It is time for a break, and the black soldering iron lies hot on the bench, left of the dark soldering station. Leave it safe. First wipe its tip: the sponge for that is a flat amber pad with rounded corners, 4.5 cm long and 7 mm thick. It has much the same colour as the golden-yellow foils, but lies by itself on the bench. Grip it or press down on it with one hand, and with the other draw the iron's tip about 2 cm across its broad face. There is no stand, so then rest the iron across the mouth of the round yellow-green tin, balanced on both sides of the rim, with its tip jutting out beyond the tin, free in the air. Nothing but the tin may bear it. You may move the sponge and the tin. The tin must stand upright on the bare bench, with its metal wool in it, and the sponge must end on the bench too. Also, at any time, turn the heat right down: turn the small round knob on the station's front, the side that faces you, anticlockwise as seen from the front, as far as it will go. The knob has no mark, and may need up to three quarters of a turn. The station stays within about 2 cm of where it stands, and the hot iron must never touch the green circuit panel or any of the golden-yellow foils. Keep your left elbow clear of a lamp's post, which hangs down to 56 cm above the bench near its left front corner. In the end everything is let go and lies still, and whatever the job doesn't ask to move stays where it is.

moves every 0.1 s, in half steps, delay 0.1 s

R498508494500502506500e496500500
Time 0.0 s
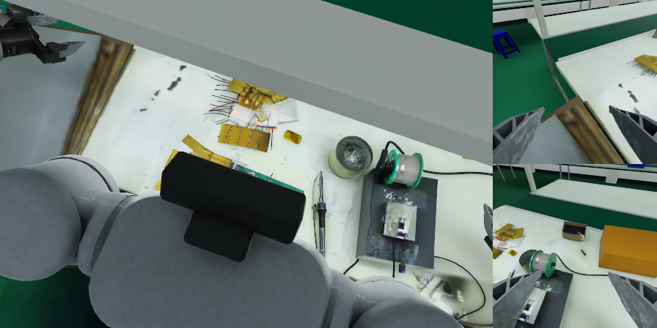C575 R607647270499560580600499503082e558616159 L401678371559558556568502427083e375616262

R490528480503508525500e483500494
R480556460506518547500e464502490
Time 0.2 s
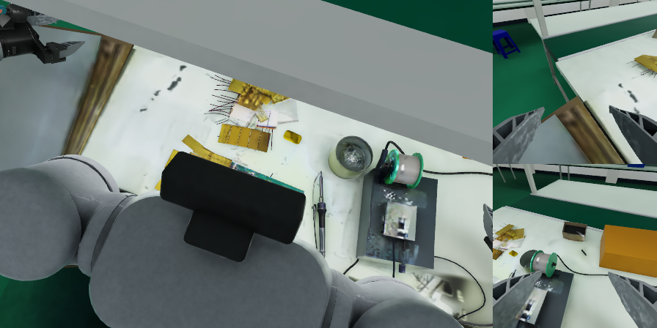C575 R606648270497560580600503502082e557616159 L401678371559558556568502427083e375616262

R473580442508530565500e444500488
R463592427512540581500e430500486
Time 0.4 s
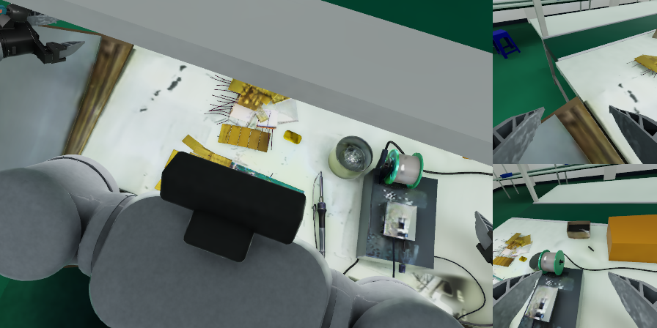C575 R604653266492556582598522495082e553616158 L401678371559558556568502427083e375616262

R457596416517548588500e420498488
R452594409520554591500e414496493
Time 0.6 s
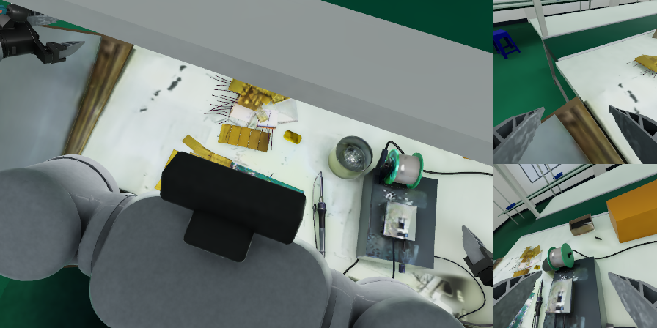C575 R600662259488548587585550484082e546616157 L401678371559558556568502427083e375616262

R448592406521560588500e411494498
R449588408521562582500e413492502
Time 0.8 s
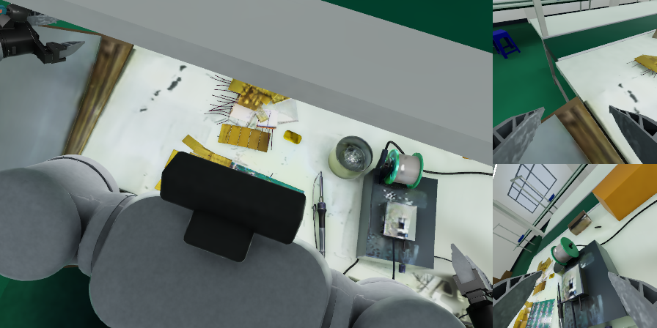C575 R595671250492537592561575475082e538615156 L401678371559558556568502427083e375616262

R447580413520560574500e420492505
R449566425517552560500e433492509
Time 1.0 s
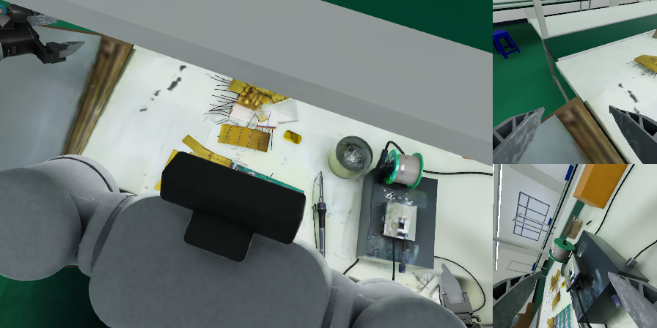C575 R590679241503529596531591471082e530615157 L401678371559558556568502427083e375616262

R457552439513542544500e447492508
R472532461508526525500e468494506
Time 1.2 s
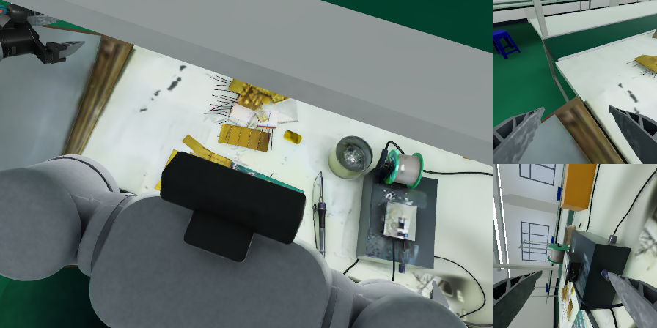C575 R586685234515525596508596474082e524614157 L401678371559558556568502427083e375616262

R487514484502510510500e486498503
R497502497
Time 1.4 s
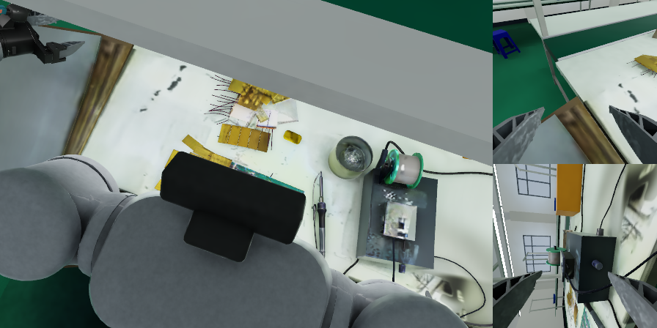C575 R583688231519524595500597475082e521614158 L401678371559558556568502427083e375616262

hold
hold
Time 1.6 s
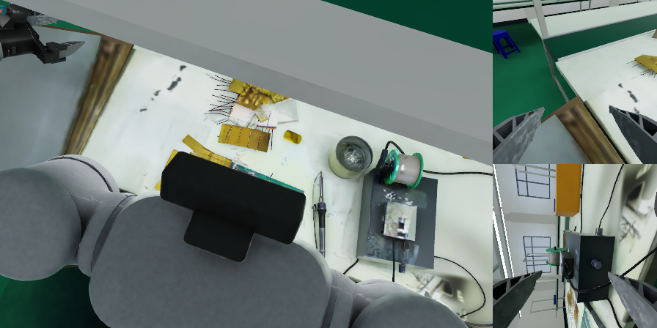C575 R583688231520525595499597475082e520614158 L401678371559558556568502427083e375616262

hold
L502502499e500502500
L508506499e500504500
L516514496499502496500e503510501
L526520494496502495500e503516503
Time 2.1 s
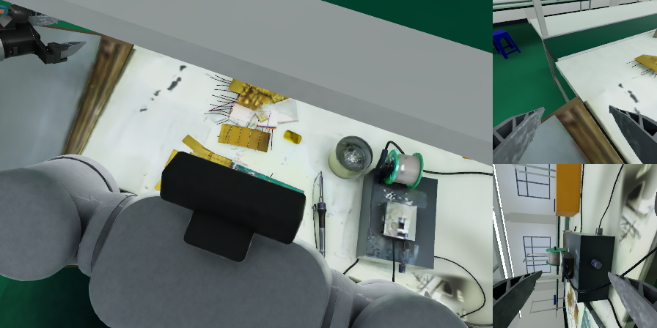C575 R583688231520525595498597475082e520614158 L401678371559558557568503427083e375616262

L534526493495502493500e505520502
L546530493496504491500e506524504
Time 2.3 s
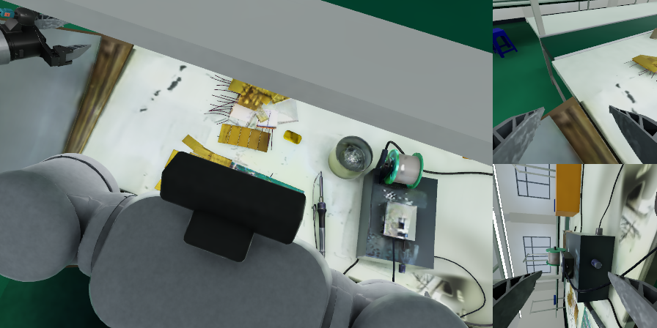C575 R583688231520525595498597475082e520614158 L404680371560557555567500426083e375618263

L557534491495506491500e507528508
L569534490495508491500e510532509
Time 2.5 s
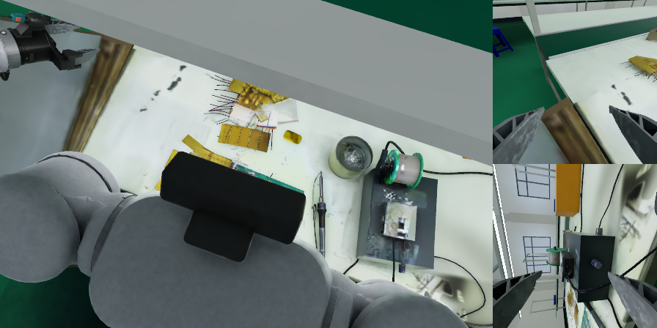C575 R583688231520525595498597475082e520614158 L408683370563557554566497425083e376620263

L582534490496510489500e511536513
L593536490495512487500e515538516
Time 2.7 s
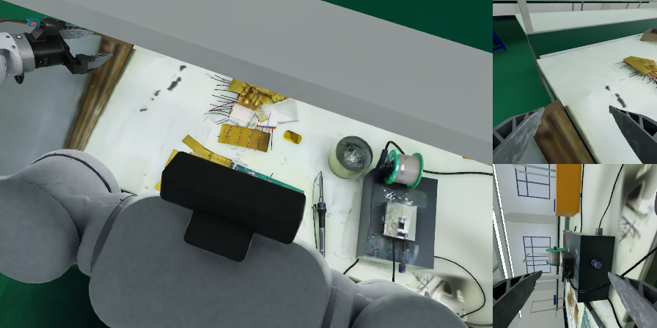C575 R583688231520525595498597475082e520614158 L416688368567555550563493423083e377624264

L603534490495514487500e517540521
L616528489495516487500e518540525
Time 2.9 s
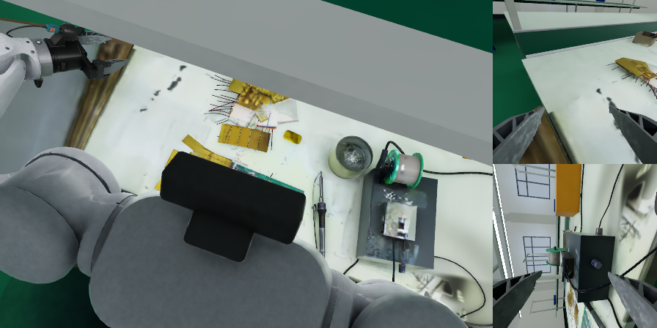C575 R583688231520525595498597475082e520614158 L426692367571554546560489420083e379627266

L627524485495518487500e522538528
L635518482497520486500e524538534
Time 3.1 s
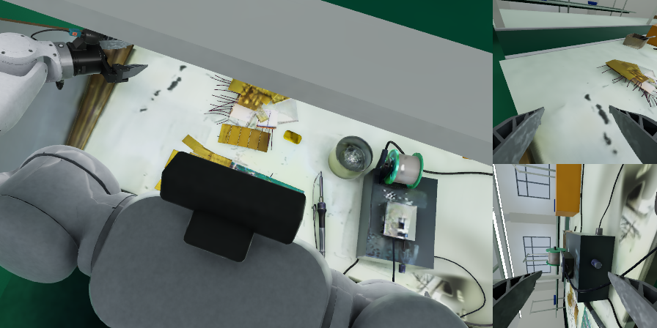C575 R583688231520525595498597475082e520614158 L434694366575552542556485418083e380630268

L642512479498524488500e526536539
L647504475498526490500e531534546
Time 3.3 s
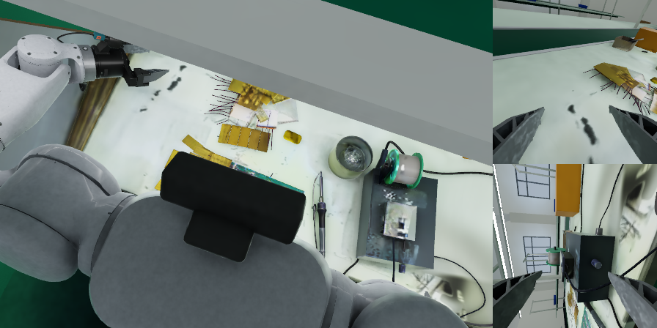C575 R583688231520525595498597475082e520614158 L451697364581548534547481414083e383635272

L649496470499528492500e532530550
L649492463502532493500e534524553
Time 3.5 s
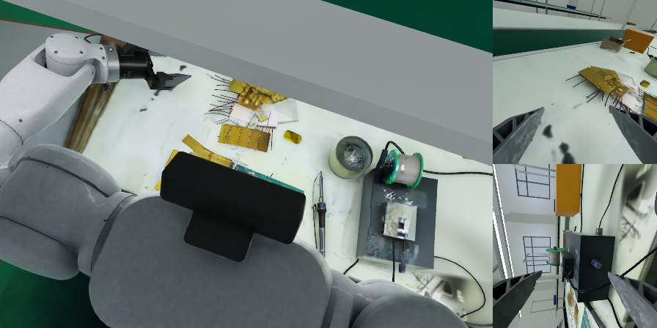C575 R583688231520525595498597475082e520614158 L465698361585546526539479410083e386638277

L645486459502534495500e536520559
L639482454505534496500e537514561
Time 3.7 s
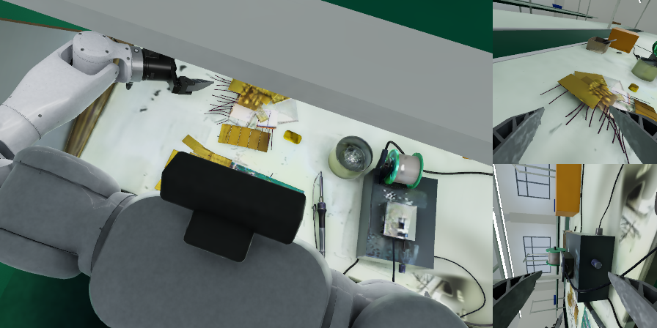C575 R583688231520525595498597475082e520614158 L479697357588545516528478406083e389640282

L629480452506534498500e537506561
L618482445507534502500e537500561
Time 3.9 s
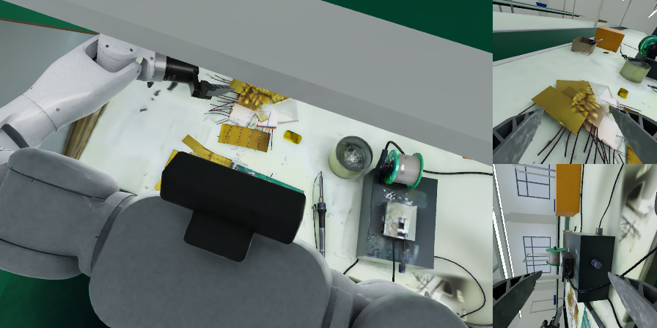C575 R583688231520525595498597475082e520614158 L493696352590544506517479404083e393641288

L605484444510534505500e537494561
L593486442511534506500e536488559
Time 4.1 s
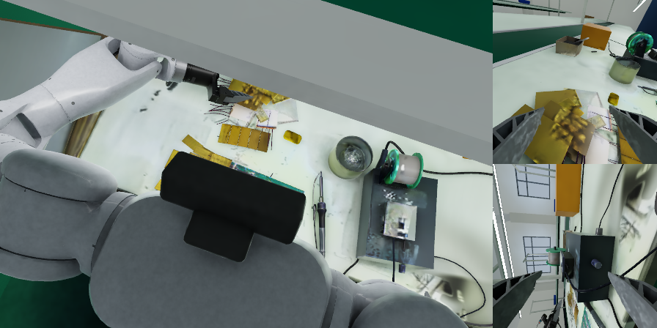C575 R583688231520525595498597475082e520614158 L504695346589545497505482402083e396641294

L577490444512532508500e536482559
L563492446513532510500e533476556
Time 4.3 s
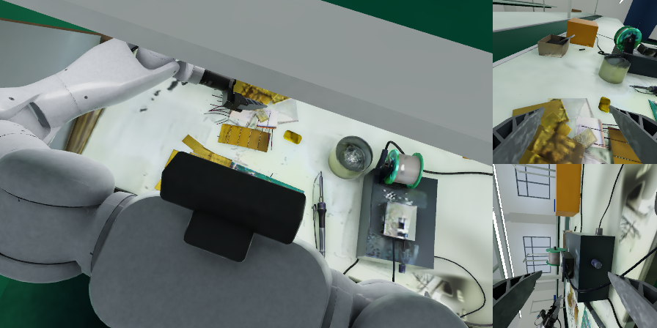C575 R583688231520525595498597475082e520614158 L512694340587547488494486401083e400640300

L549498451513530512500e531472552
L537502458513528512500e530470549
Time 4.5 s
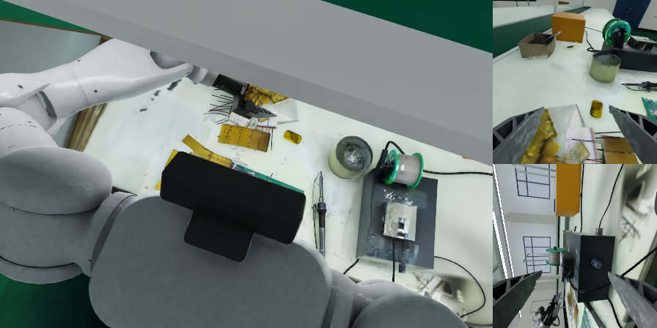C575 R583688231520525595498597475082e520614158 L518694335584551481484489402083e403637305

L526506462514526514500e527468543
L516508468514522514500e523466538
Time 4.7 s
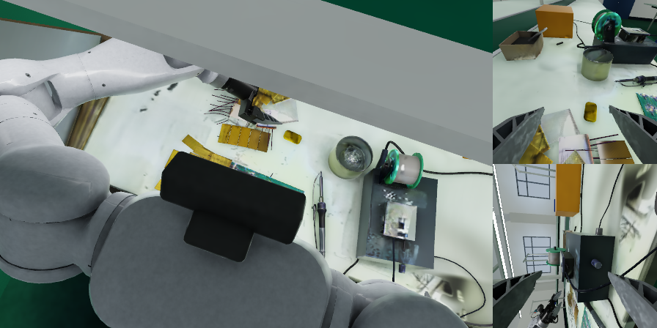C575 R583688231520525595498597475082e520614158 L521694332580555477477492403083e405635309

L509508473511520513500e521466533
L501510480511516513500e517468528
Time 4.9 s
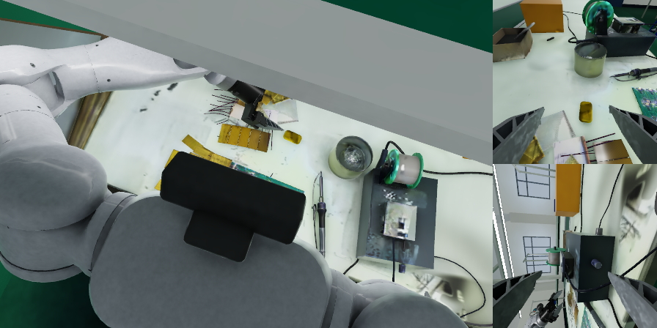C575 R583688231520525595498597475082e520614158 L522696328574561473469496405083e408631313

L497508486511514513500e516470524
L496508489511512511500e514474518
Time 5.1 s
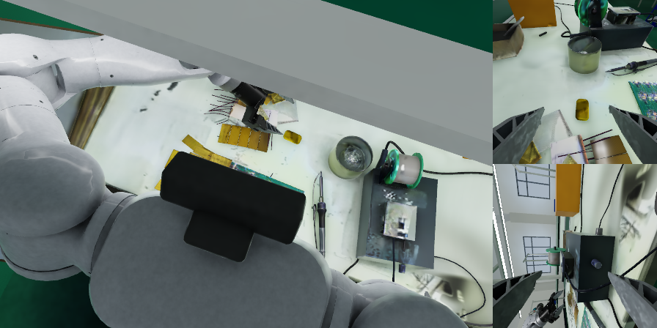C575 R583688231520525595498597475082e520614158 L522696326571564472465497406083e409629315

L495506493507510508500e510480515
L496506495504508505500e508486510
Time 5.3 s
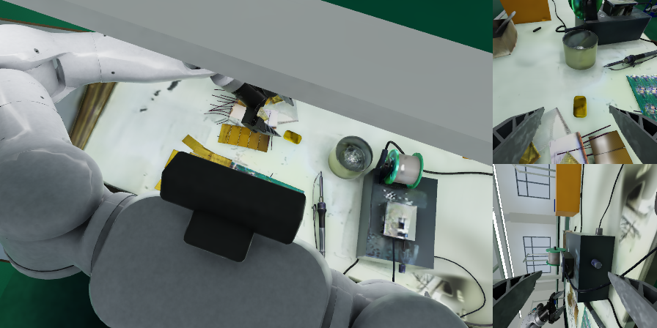C575 R583688231520525595498597475082e520614158 L521698325567569471461499408083e411626318

L497504497503504503500e505490507
Le501496504
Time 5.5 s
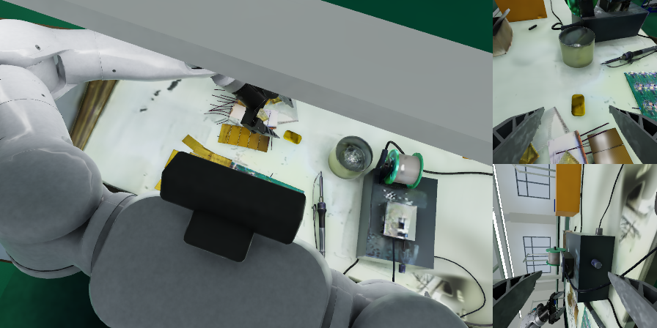C575 R583688231520525595498597475082e520614158 L521698325565570470459500409083e411625318

hold
hold
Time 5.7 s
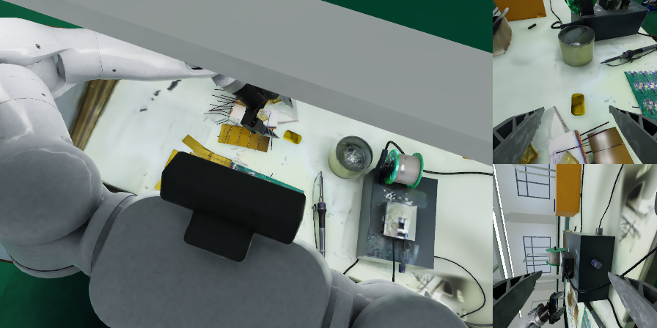C575 R583688231520525595498597475082e520614158 L521698325565570471458500409083e412624319

hold
hold
R498510505500500500460 L502508499500500500461
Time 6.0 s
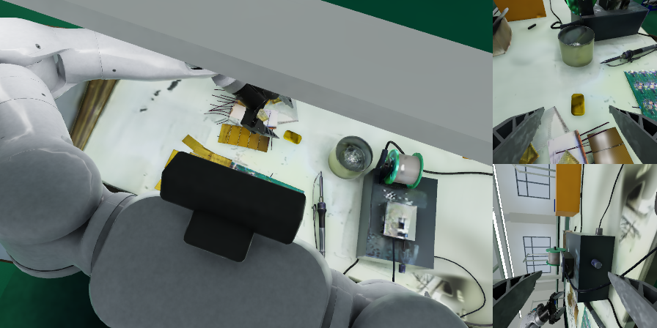C575 R583688231520525595498597475082e520614158 L521698324565570470458500409083e412624319

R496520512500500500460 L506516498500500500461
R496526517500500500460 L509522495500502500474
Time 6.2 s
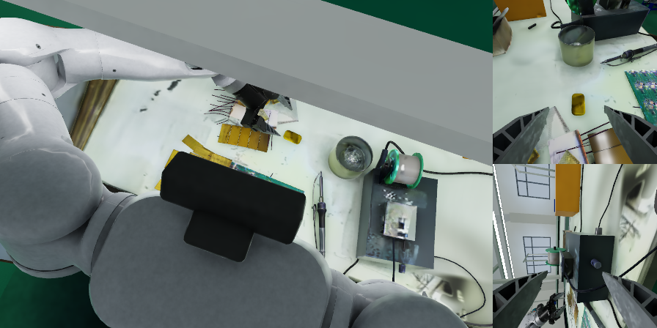C575 R583689232520525595498597475058e520614158 L521699325565570471458500409060e412625319

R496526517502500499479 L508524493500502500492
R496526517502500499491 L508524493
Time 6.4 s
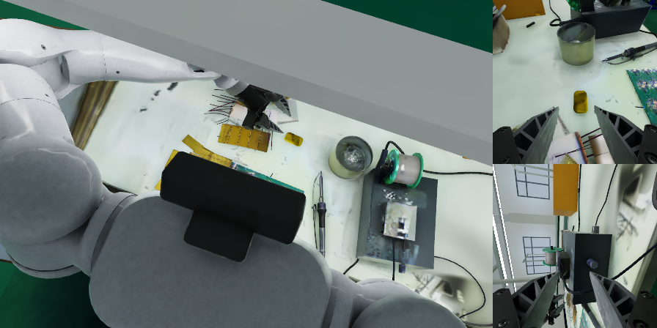C575 R582692233520525595498597475033e520617159 L522701324565570471458501409044e413625319

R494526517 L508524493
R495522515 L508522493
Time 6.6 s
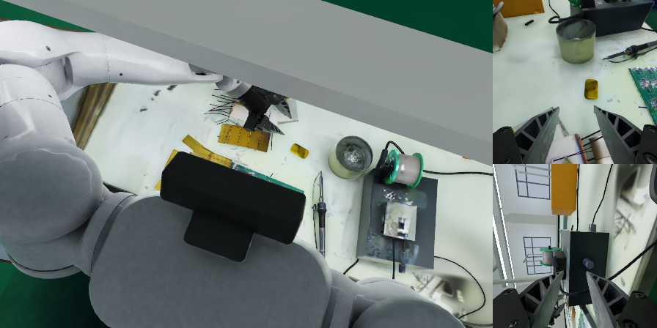C575 R582694235521524595498597476028e521619159 L523703324565571471458501409044e414626319

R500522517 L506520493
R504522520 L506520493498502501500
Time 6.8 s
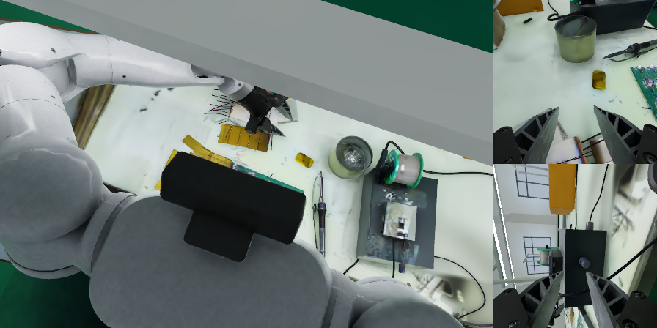C575 R581696236521524595498597476028e521621160 L523705323565571471458501409044e415627319

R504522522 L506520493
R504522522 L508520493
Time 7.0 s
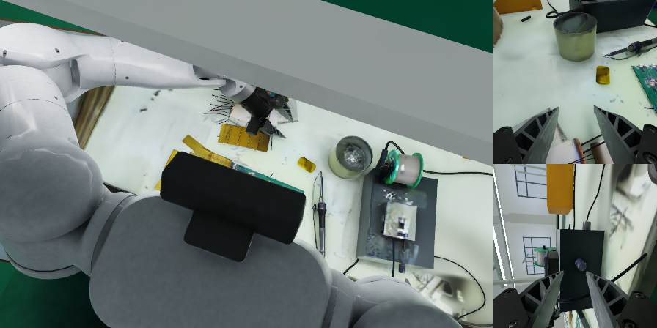C575 R582698238521524595498597476028e521623160 L524706323564571470458501409044e416628319

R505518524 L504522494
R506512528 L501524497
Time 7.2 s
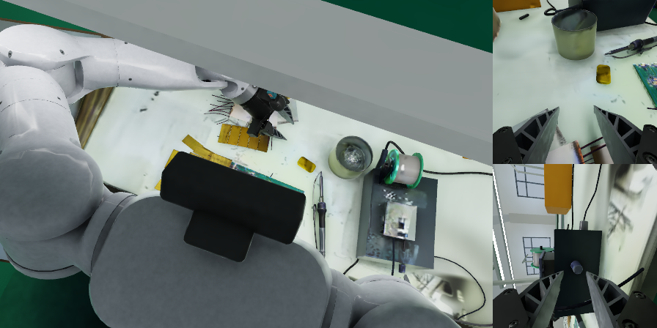C575 R582700240521524595498597476028e522625161 L525708322564571470457500410044e417629319

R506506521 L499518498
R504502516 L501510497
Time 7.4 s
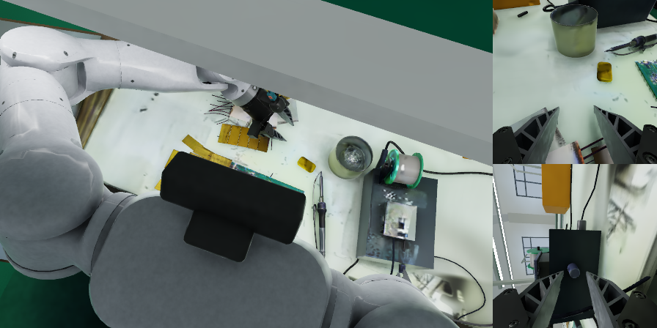C575 R583702242520524595498597476028e523627161 L525710322564571470457500410044e417630319

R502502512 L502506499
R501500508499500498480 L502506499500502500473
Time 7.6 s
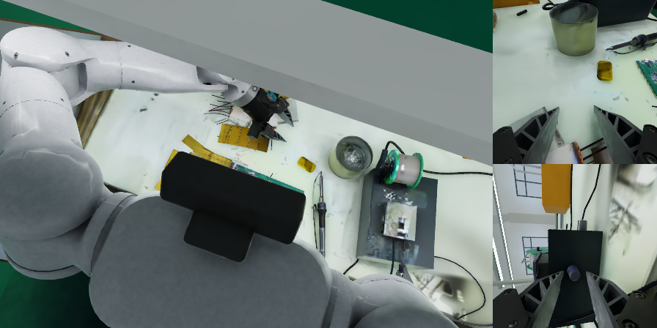C575 R583702243520524595498597476028e523628161 L525711322564571470457500410044e418630319

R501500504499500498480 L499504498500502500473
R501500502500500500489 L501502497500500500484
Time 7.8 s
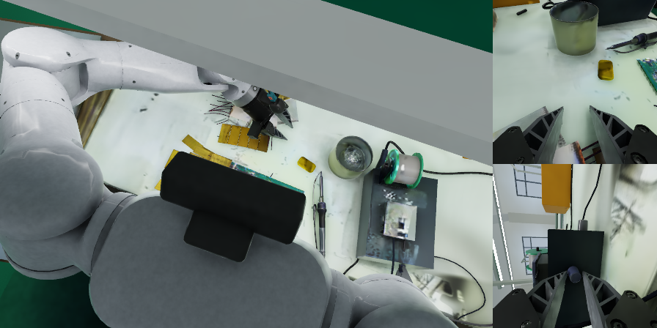C575 R583702244521524595498597476017e523628161 L525711322564571470457500410026e418630319

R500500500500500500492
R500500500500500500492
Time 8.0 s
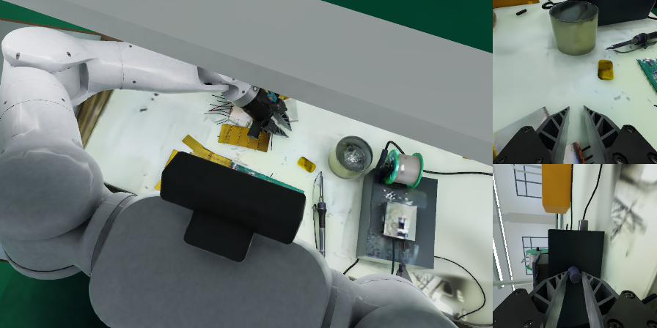C575 R583702244521524595498597476016e523628161 L525711322564571470457500410017e418630319

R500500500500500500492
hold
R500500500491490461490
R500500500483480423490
